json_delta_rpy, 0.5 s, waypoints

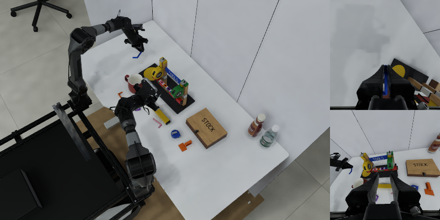R 247 -64 259, 85 22 -48, 11 -97 -23, 29. L 417 328 95, 31 -21 -93, 52 -78 35, 7. Camera -151 -672 1291, 31 42 -85, 81 -59 0

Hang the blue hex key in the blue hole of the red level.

{"right": {"position": {"x": 0.0, "y": -0.1, "z": 0.0}, "rotation": {"roll": 0.0, "pitch": 0.1, "yaw": -0.1}}, "left": {"position": {"x": -54.1, "y": -51.9, "z": 63.6}, "rotation": {"roll": -25.3, "pitch": 4.4, "yaw": 26.5}, "grip": 0.00}}
